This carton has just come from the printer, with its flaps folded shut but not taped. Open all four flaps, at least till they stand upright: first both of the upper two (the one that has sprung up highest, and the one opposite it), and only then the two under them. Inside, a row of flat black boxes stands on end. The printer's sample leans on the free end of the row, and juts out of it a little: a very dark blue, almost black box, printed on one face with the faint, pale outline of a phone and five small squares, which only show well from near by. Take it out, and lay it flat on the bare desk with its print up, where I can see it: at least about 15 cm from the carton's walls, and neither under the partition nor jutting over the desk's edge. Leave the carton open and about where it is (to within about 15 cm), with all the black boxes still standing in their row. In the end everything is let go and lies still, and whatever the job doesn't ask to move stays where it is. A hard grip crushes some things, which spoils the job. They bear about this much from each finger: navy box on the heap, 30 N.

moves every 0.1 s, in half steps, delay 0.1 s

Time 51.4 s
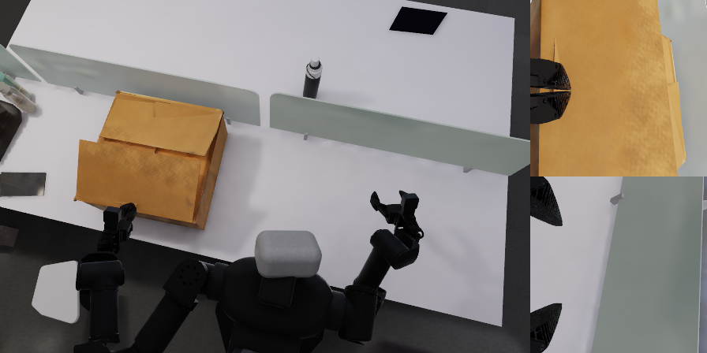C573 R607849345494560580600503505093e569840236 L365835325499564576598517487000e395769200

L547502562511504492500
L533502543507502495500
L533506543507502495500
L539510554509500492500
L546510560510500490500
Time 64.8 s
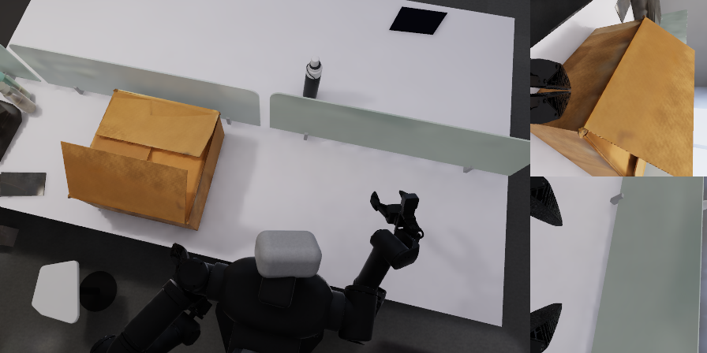C573 R607849345494560580600503505093e569840236 L404849289451534580585499552000e394770200

L497514496496504499500
L497508496
hold
hold
hold
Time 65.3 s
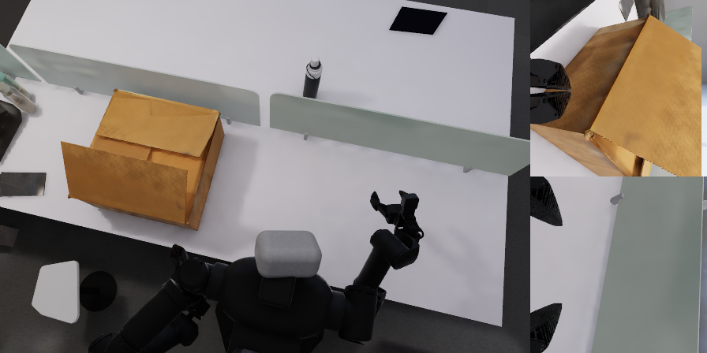C573 R607849345494560580600503505093e569840236 L404851289453536580586500551000e393770201

hold
L521486516507508503500
L543472534513516506500
L553470541516516507500
L531482525511508504500
L528484529509508502500
L539478543511512504500
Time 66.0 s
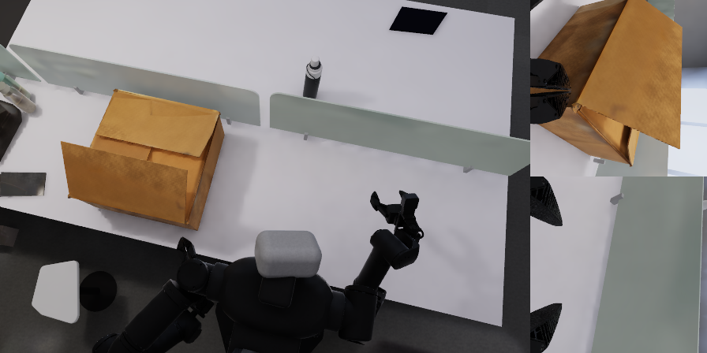C573 R607849345494560580600503505093e569840236 L413846296460526588591499541000e394774200

L547472554515512505500
L529482535511506502500e513528495
L522490541506502501500e515532495
L523492555507500503500
L527482568511500502500
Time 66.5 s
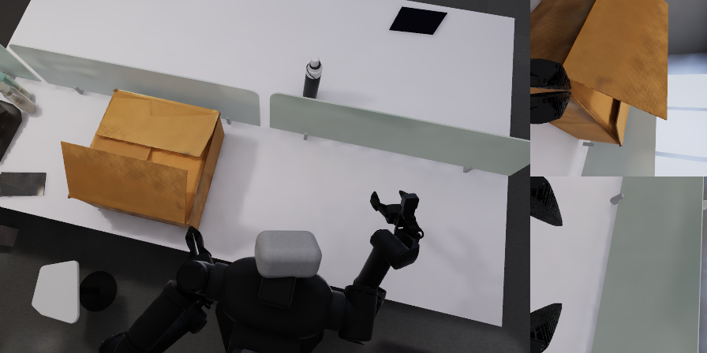C573 R607849345494560580600503505093e569840236 L421842307466518592594500535000e396782200

L519488545506500501500
L517490548506498501500
L520494559504496501500
L522488571508496500500
L515490546506498499500
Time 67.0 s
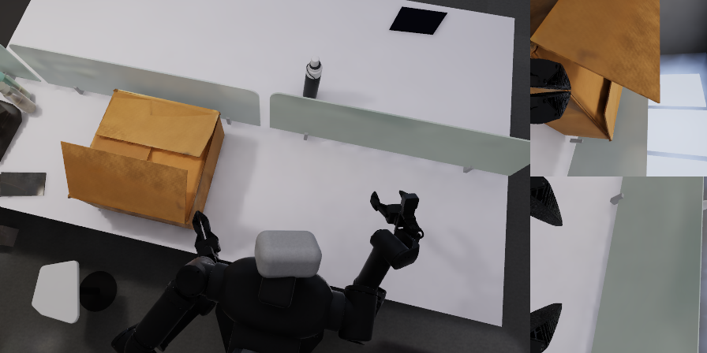C573 R607849345494560580600503505093e569840236 L426840319465513593593501536000e399794203

L509490547506494499500
L506492562506490501500e541572523
L508486574509488502500e547584534
L505490548506492501500
L495488548506486501500
